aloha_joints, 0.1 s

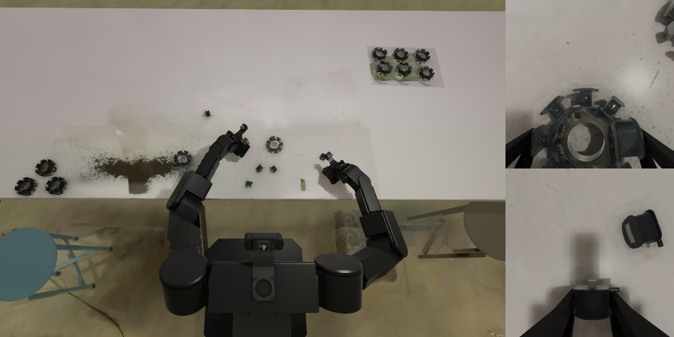R joints -22 45 26 -77 -45 30 54, 458 -328 30, 38 31 -87, 63 -77 0, 29. L joints 45 -13 -43 55 36 -16 -55, 593 84 31, 38 -33 -86, -65 -76 0, 84. Camera 56 29 1194, 33 0 -94, 0 -100 1
[0.779, -0.228, -0.742, 0.953, 0.622, -0.286, -0.969, 0.84, -0.379, 0.785, 0.460, -1.347, -0.793, 0.529, 0.935, 0.29]

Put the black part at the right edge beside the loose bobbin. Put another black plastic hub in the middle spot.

[0.778, -0.224, -0.750, 0.939, 0.619, -0.297, -0.966, 0.43, -0.378, 0.774, 0.467, -1.324, -0.781, 0.533, 0.916, 0.00]
